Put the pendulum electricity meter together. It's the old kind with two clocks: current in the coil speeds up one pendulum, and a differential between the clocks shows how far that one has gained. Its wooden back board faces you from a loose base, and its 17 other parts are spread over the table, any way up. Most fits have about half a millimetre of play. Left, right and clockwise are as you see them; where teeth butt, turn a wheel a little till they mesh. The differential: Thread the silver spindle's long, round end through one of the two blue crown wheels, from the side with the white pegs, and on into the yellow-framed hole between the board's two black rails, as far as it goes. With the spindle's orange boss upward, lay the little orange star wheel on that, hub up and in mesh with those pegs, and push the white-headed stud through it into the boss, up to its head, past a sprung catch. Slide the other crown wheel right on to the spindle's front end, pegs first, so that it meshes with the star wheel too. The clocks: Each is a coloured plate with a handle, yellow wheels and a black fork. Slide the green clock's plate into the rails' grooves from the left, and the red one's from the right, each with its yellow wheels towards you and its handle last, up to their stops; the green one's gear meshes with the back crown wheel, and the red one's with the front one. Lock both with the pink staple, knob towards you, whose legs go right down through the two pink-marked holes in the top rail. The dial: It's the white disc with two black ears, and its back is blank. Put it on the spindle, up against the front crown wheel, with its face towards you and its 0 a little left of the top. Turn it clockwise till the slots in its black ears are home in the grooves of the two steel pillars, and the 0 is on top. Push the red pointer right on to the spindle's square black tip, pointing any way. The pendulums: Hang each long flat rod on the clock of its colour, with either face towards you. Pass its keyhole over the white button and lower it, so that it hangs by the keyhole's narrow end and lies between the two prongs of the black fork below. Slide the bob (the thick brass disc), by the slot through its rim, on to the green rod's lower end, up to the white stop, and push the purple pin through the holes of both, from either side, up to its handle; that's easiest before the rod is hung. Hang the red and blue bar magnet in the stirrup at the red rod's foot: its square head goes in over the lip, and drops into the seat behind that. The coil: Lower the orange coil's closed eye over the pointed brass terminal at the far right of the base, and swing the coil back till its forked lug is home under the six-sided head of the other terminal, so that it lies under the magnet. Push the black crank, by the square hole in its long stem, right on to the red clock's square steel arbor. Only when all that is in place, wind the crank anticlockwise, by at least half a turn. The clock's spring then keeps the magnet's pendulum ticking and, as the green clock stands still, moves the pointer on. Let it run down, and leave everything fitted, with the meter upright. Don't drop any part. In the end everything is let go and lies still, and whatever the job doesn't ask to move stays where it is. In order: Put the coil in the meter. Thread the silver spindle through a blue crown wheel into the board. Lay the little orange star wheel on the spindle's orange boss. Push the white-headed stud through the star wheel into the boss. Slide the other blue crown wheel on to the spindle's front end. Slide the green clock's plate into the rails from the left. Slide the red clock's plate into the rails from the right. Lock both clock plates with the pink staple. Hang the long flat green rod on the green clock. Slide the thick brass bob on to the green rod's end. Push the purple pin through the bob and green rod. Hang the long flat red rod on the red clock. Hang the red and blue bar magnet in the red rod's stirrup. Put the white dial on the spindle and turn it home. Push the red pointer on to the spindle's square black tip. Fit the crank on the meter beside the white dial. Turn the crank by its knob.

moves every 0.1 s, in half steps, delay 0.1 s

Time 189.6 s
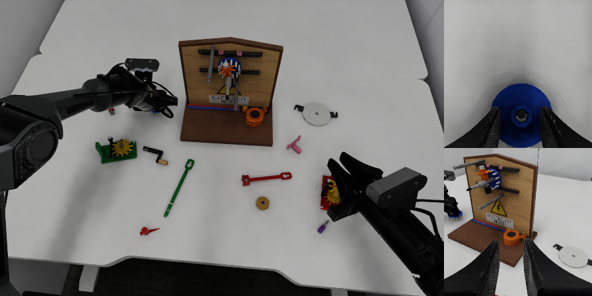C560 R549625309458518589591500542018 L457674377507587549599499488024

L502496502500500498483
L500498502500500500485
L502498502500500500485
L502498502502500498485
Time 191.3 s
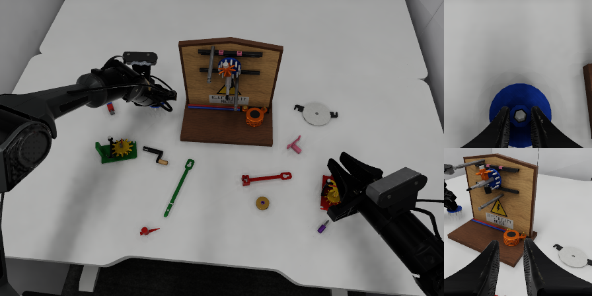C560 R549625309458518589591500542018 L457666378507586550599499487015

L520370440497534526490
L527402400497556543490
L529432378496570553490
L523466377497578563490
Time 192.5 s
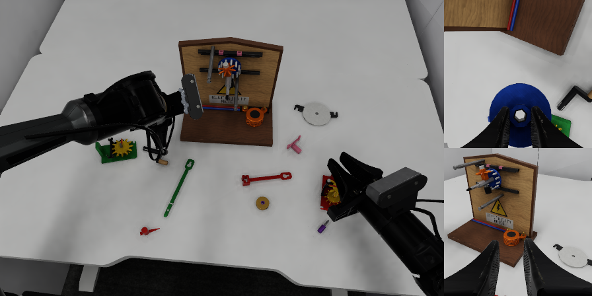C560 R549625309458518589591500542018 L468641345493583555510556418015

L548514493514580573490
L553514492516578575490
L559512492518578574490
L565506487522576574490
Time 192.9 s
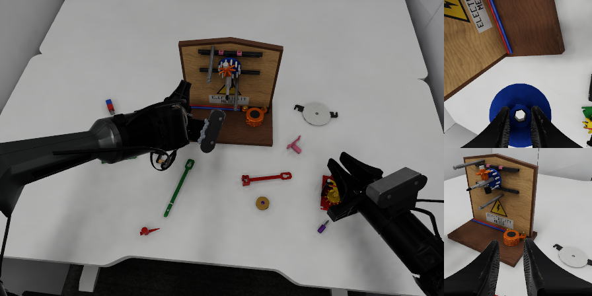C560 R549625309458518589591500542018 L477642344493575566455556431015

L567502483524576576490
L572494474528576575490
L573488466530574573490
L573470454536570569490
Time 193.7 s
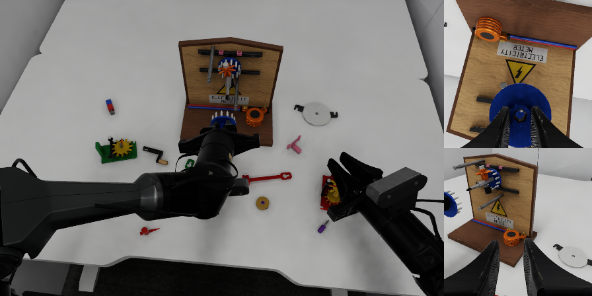C560 R549625309458518589591500542018 L501636335511553584401514504015

L507486566509506511490
L504496540507502507490
L504498522505502506490
L505498510504502504490
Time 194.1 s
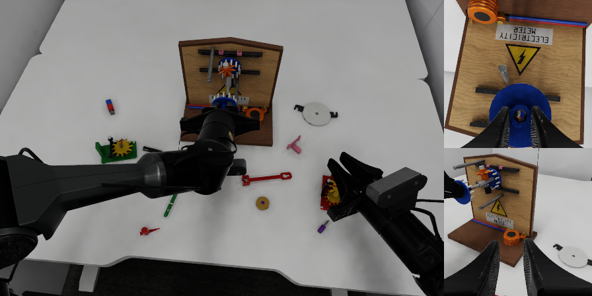C560 R549625309458518589591500542018 L501634344511550586401510507015

L505496508504502504490
L505496506504500504490
L503496506504500504490
L501498506
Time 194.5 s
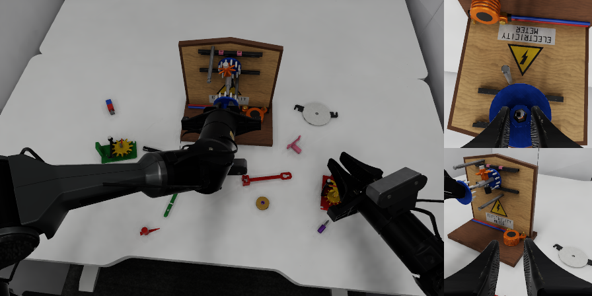C560 R549625309458518589591500542018 L502634344512550586401510508015

L496498504
L496498502
L496498502
hold
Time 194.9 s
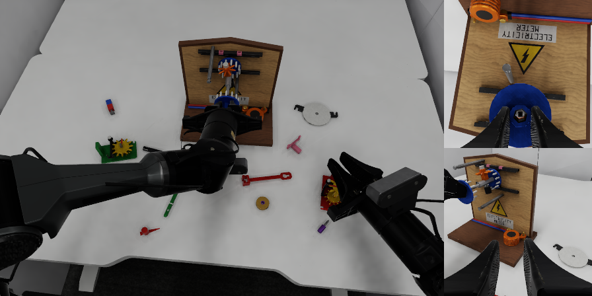C560 R549625309458518589591500542018 L502634344512549586401509509015

hold
hold
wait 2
L500500502499500488490
L501498506497500476490
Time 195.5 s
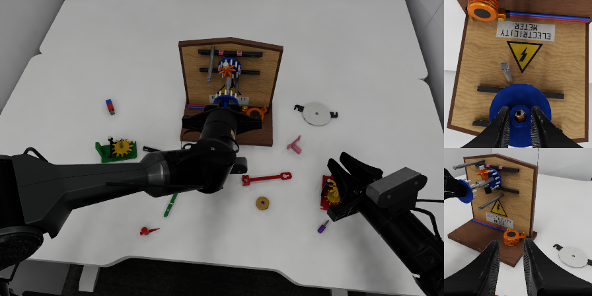C560 R549625309458518589591500542018 L502634345512549586401509508015

L503498508496500466490
L503500508496502460490
L504498502497502470490
L506500497498504482490
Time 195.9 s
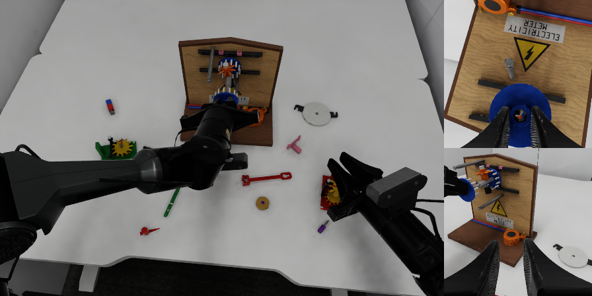C560 R549625309458518589591500542018 L502634347518547586403523507015

L504498496497502492490
L501500494497502494490
L503500494
L503500494
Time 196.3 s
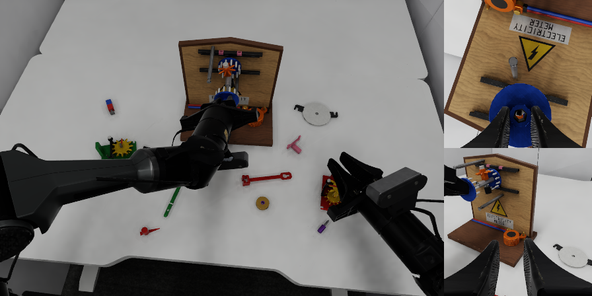C560 R549625309458518589591500542018 L502634347520546586404527508015

L503500494
hold
hold
hold
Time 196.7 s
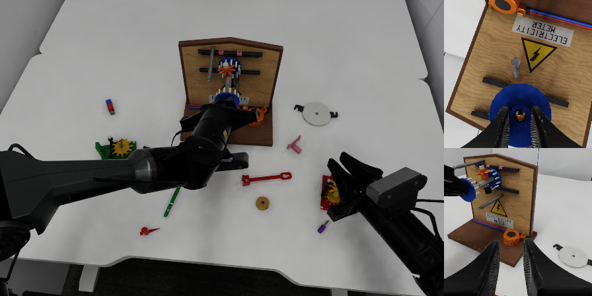C560 R549625309458518589591500542018 L503634346521547586405529508015

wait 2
L500500504
L501500506
L501500508
L501500510
L503498512
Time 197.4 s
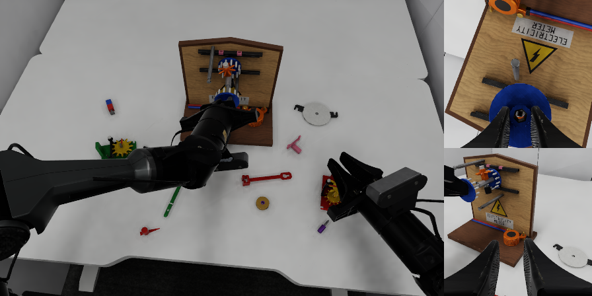C560 R549625309458518589591500542018 L502634346521547586405529508015

L503498514
L505500513
L505502513
L503500512
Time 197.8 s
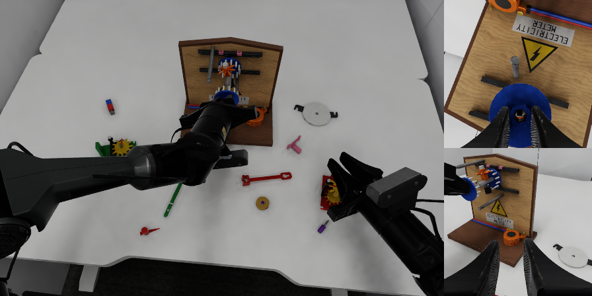C560 R549625309458518589591500542018 L502634348522547586405530508015

L503500510
L505500506
L505500506
L505500506
L505500506
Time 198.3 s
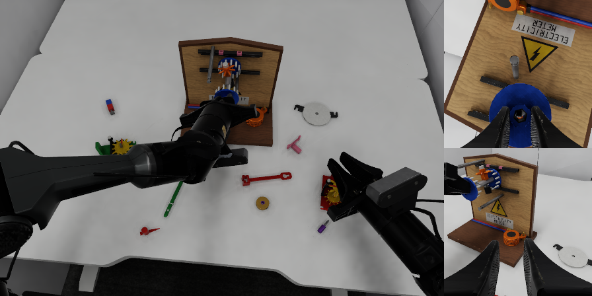C560 R549625309458518589591500542018 L503634348522547586405530508015

L502500504
hold
hold
hold
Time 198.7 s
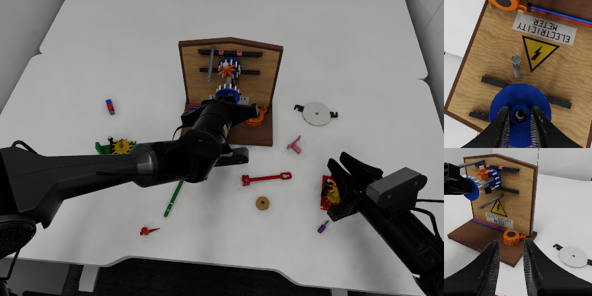C560 R549625309458518589591500542018 L503634349522547586405529508015

L500500504
L501500510
L500500514
L500500514
L502500514
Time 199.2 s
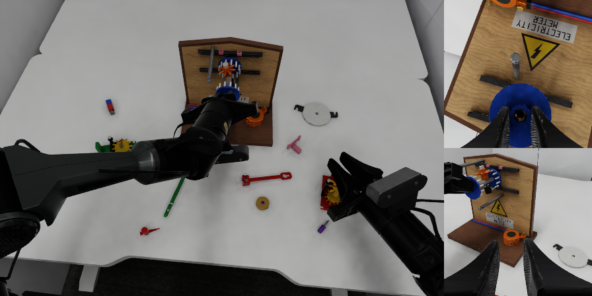C560 R549625309458518589591500542018 L503634350521546586405529508015

L502500514
L502500514
L502500514
L502500514
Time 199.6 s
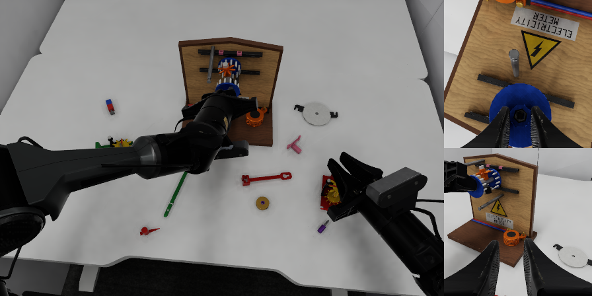C560 R549625309458518589591500542018 L503634353521546586404528508016

L502500514
L501500512
L501500508
L501500508
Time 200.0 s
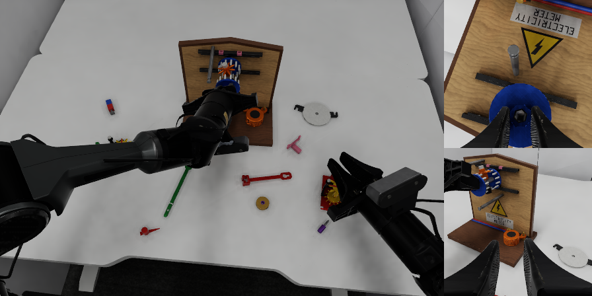C560 R549625309458518589591500542018 L503634355521546586404528508016

L503500506
L500500504
hold
hold
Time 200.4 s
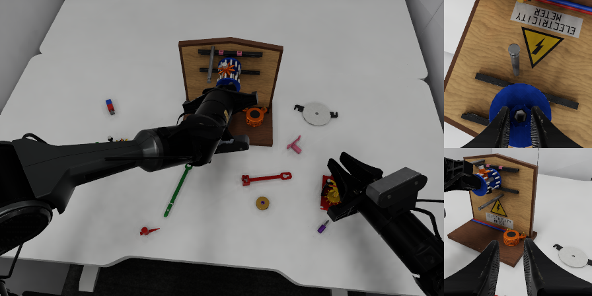C560 R549625309458518589591500542018 L503634356521547586404528508016

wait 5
L500500502498500500516
L500500502498500500516
L500500502500500500513
hold
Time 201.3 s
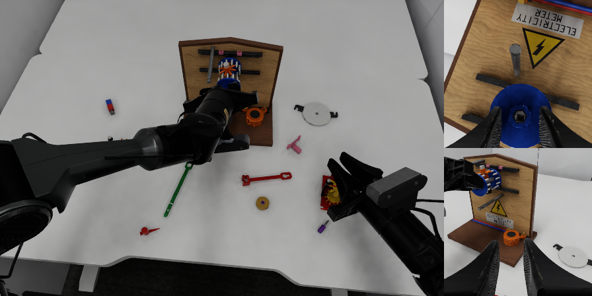C560 R549625309458518589591500542018 L504634356522548585405529508029

hold
hold
hold
hold
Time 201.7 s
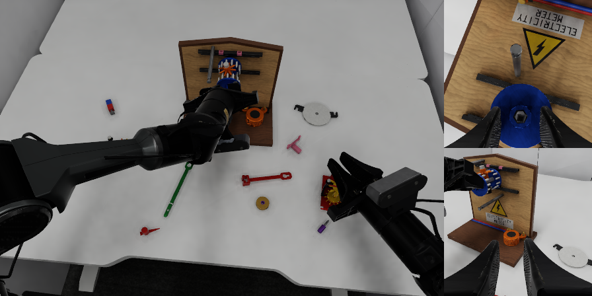C560 R549625309458518589591500542018 L504634356522548585405529508030

hold
hold
hold
L499498488
L501494476500502500500
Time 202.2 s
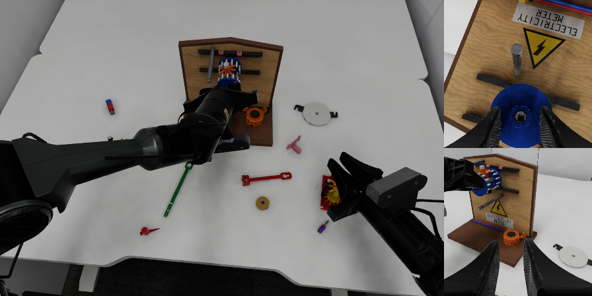C560 R549625309458518589591500542018 L504634356522547585405529508030

L497490458
L492488447
L477492436494494499500
L463498436490488499500
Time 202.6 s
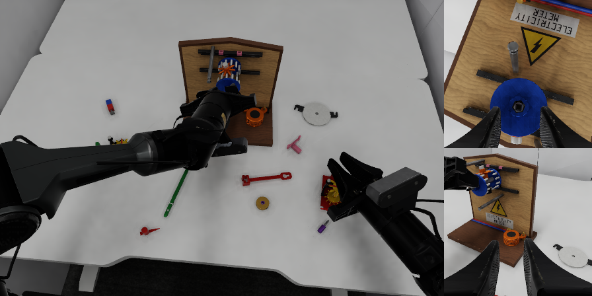C560 R549625309458518589591500542018 L502632352521547586405529508030

L416518469480472500500
L378538503472456501500
L351556518464448502500
L334564524460442502500
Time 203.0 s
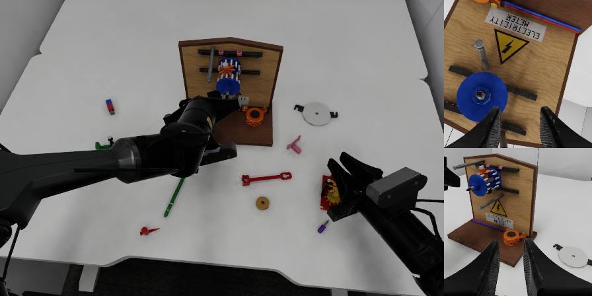C560 R549625309458518589591500542018 L490634350509554584405531490030

L332568510455440497500
L337570498453440493500
L341572479448438487500
L343572467446436484500
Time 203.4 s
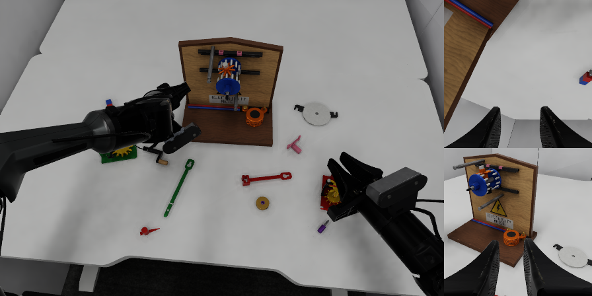C560 R549625309458518589591500542018 L462643355483571568416526452030

L354570449443434474500
L365568438442432466500
L390558429443432454500
L412550427446432448500
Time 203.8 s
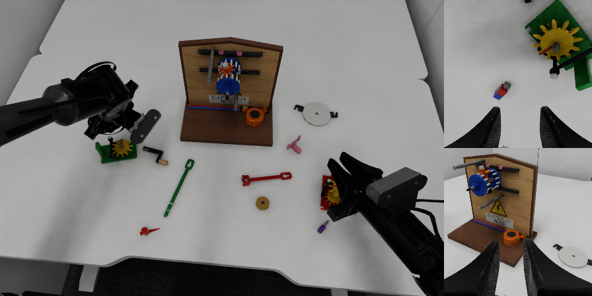C560 R549625309458518589591500542018 L436653350473589536446517417030

L441538434453436437500
L462526444460438430500
L482514466473440420500
L492504483483440417500
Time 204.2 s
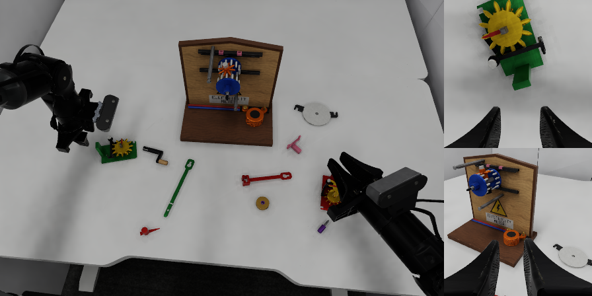C560 R549625309458518589591500542018 L422660341496600506487505401030

L508524499492452430500
L521550504496466446500
L530560501499482468500
L532556501502492484500
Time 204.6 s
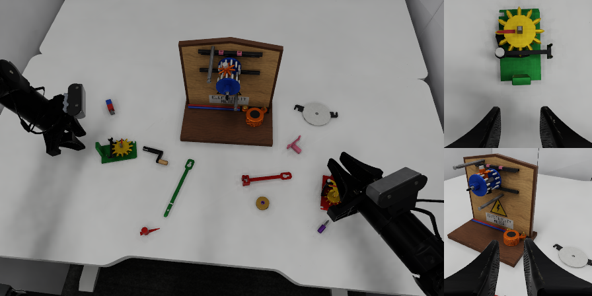C560 R549625309458518589591500542018 L419664341529596504515499401030

L526534499503498492500
L520518500
L520508498
L518506496
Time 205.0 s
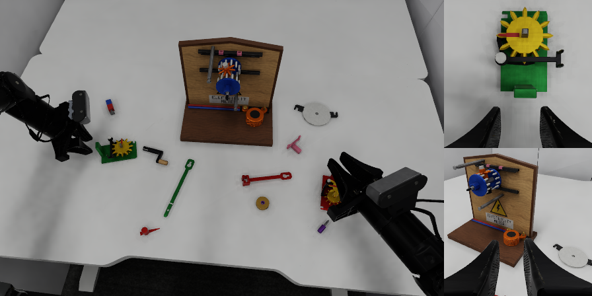C560 R549625309458518589591500542018 L421669341532595506517500402030

L518506496
L518506496
L516504496
L512502497
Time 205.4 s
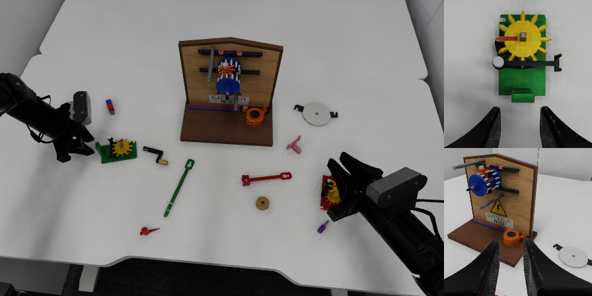C560 R549625309458518589591500542018 L422669341533594506518500402030

L506502499
hold
hold
hold
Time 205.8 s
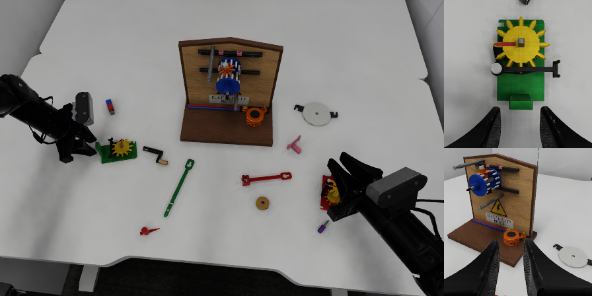C560 R549625309458518589591500542018 L423669341534594506517500402030

hold
L504510502
L508520501
L510524501
L508522501
L506514501
L506512499
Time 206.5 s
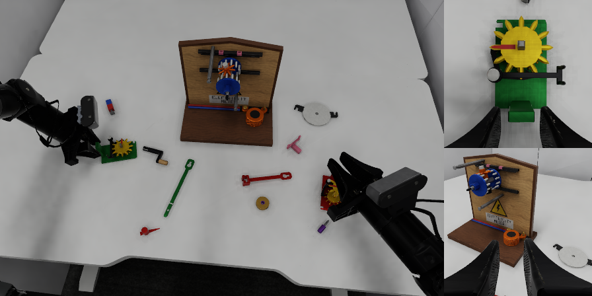C560 R549625309458518589591500542018 L424673341534594506517500401030

L506514499
L506516499
L506516501
L504512502
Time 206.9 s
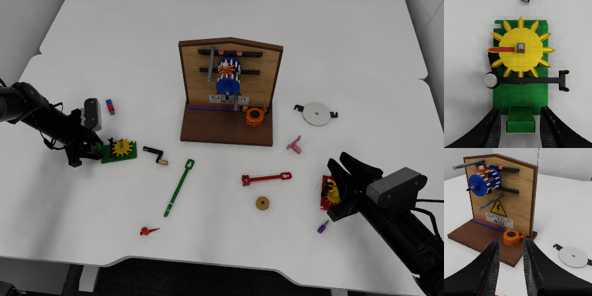C560 R549625309458518589591500542018 L425675341534594506517500401030

L502506500
hold
hold
hold
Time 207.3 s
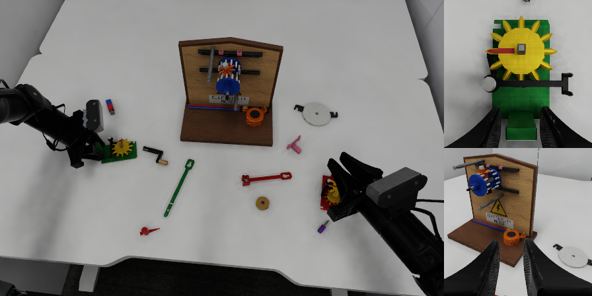C560 R549625309458518589591500542018 L426676341534594506517500402030

L500500500500500500469
L500500500500500500469
L500500500500500500483
L500500500500500500483
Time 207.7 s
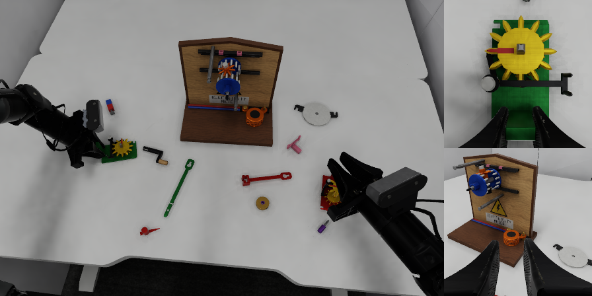C560 R549625309458518589591500542018 L426676341534594506517500402017

L500500500500500500483
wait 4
L500478504
L501458506
L499418512504500502490
L496380521511500505490
L484402554534498520490
L473442581554494536490
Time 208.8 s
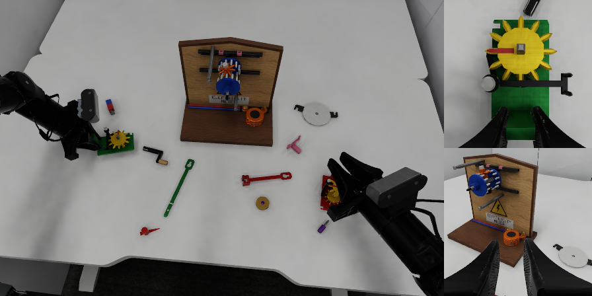C560 R549625309458518589591500542018 L425666343532594509517503402018

L475480599569496541490
L479494607577498540490
L497482599580504532490
L512468595581510525490
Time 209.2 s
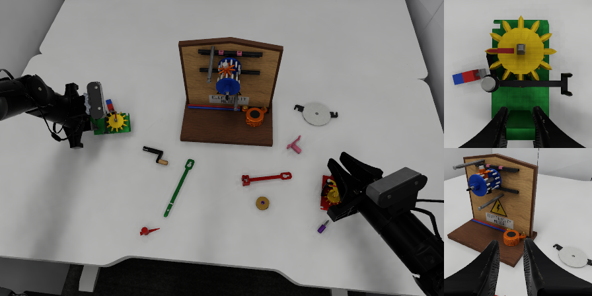C560 R549625309458518589591500542018 L423664356513591540512539409018

L533452581583516519490
L548442571584522517490
L574426552585526505490
L591412538584530497490
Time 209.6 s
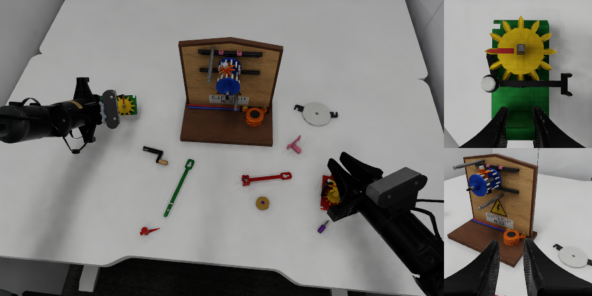C560 R549625309458518589591500542018 L428661367509568573497573432018

L606396517583534489490
L617384499585538483490
L617382487576536478490
L615384484570536474490
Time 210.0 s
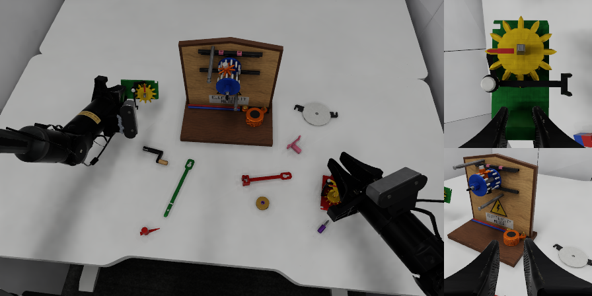C560 R549625309458518589591500542018 L444650369526533591490594468018

L599402503552526476490
L585420525540518480490
L562440536527510485490
L544448537519504488490
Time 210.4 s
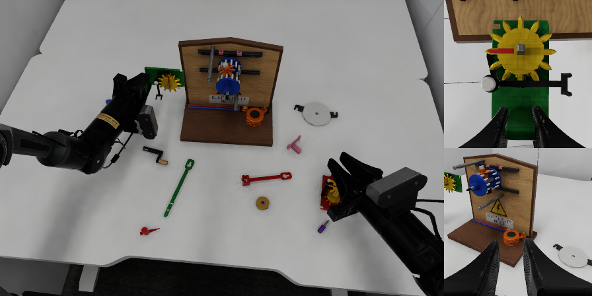C560 R549625309458518589591500542018 L460640369541509591495600493018

L523458528513500491490
L510464519511500491490
L503470512507500493490
L503472508507500493490
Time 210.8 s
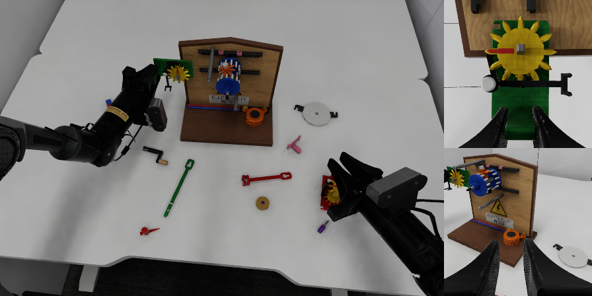C560 R549625309458518589591500542018 L463637372542504591498600496018

L503470508507500493490
L503470508507500493490
L503474506508500495490
L502478504506500495490
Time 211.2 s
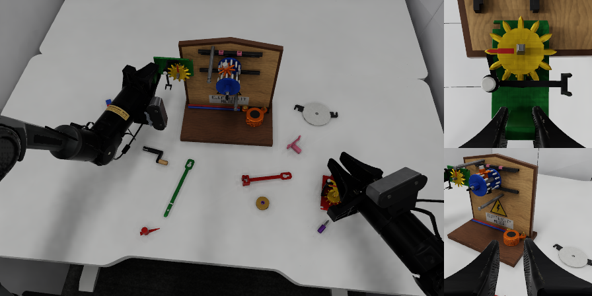C560 R549625309458518589591500542018 L464636373542503591498600497018

L500484502
L500486500
L500490500
L500494500
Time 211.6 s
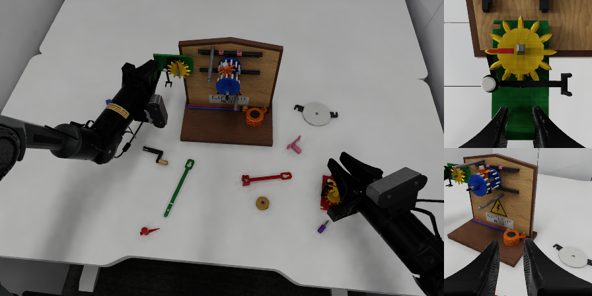C560 R549625309458518589591500542018 L464635373542501591500600499018

hold
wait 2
L502500502
L507498505
L509498505
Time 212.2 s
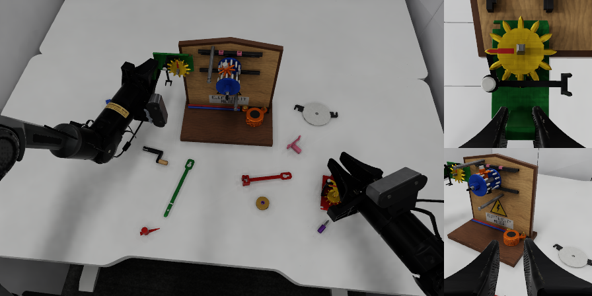C560 R549625309458518589591500542018 L464634374542500591500600500018

L511502507
L511508505
L511512507
L507516505
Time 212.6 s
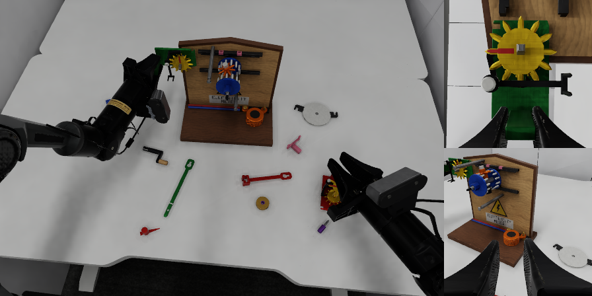C560 R549625309458518589591500542018 L466631375542497591502600502018

L504520504494500505490
L502522502494500505490
L500524500494500505490
L500522500494500505490
L500522500494500505490
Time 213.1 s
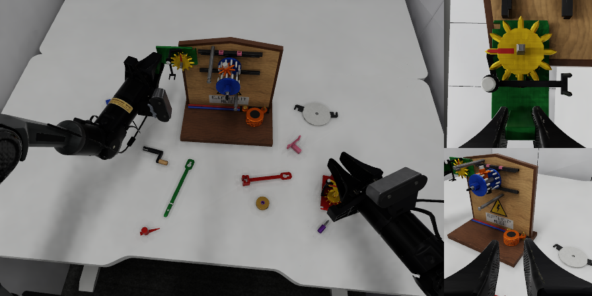C560 R549625309458518589591500542018 L466631375542497591502600502018

L500518500494500505490
L500514500
L500508500
hold
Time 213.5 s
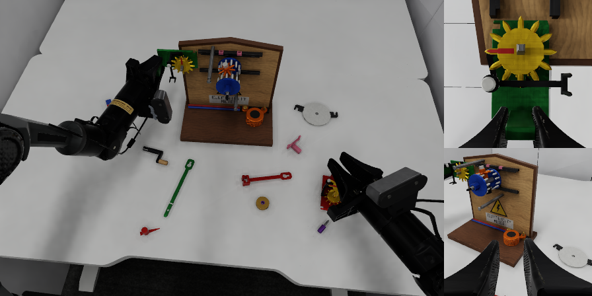C560 R549625309458518589591500542018 L466633375542500591500600500018

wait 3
L502500502
L506502501
L506502501
L504498502
